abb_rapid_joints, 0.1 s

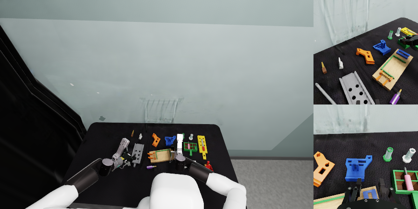R joints 49 30 -75 -97 83 9 -65, 556 -84 119, 85 0 -53, 1 -100 0, 34. L joints -103 91 127 -124 -78 18 4, 423 234 179, 66 -42 -62, -54 -84 0, 30. Camera -79 65 1197, 70 2 -71, 5 -100 3
T_ROB_R: MoveAbsJ [48.5,29.9,-75.5,-96.8,83.1,9.4,-65.1], vmax, fine, tool0;
T_ROB_R: g_MoveTo 34.2;
T_ROB_L: MoveAbsJ [-102.5,91.4,126.7,-124.5,-78.2,17.8,4.3], vmax, fine, tool0;
T_ROB_L: g_MoveTo 29.7;

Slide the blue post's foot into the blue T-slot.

T_ROB_R: MoveAbsJ [49.8,24.6,-75.5,-90.3,83.5,10.1,-64.2], vmax, fine, tool0;
T_ROB_R: g_MoveTo 33.7;
T_ROB_L: g_MoveTo 30.3;
